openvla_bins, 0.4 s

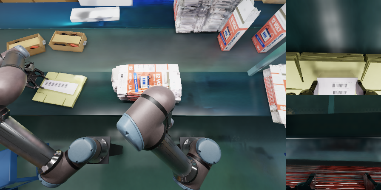R 11 42 930, 4 -64 77, -100 -2 4, 87. L -723 -85 983, 57 42 71, 19 -90 38, 70. Camera 907, -1 -39 -92

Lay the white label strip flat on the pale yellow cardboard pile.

128 129 131 128 128 128 254 128 129 131 128 128 128 89
